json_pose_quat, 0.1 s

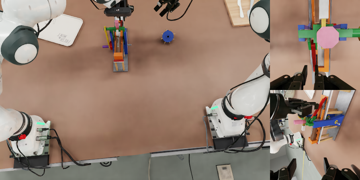R 447 -192 317, -41 74 -54, 15 -53 -83, 60. L 522 -12 203, 5 -2 -100, 9 100 -1, 19. Camera -210 -24 1088, 33 -2 -94, -9 -100 -1
{"right": {"position": [0.447, -0.192, 0.317], "rotation": [0.456, -0.862, -0.165, 0.149], "gripper": 0.060}, "left": {"position": [0.522, -0.012, 0.203], "rotation": [0.025, 0.046, 0.999, -0.008], "gripper": 0.019}}

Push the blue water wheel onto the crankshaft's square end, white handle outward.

{"right": {"position": [0.405, -0.232, 0.325], "rotation": [0.414, -0.892, -0.101, 0.149]}, "left": {"position": [0.519, -0.007, 0.238], "rotation": [0.069, 0.064, 0.995, 0.027]}}
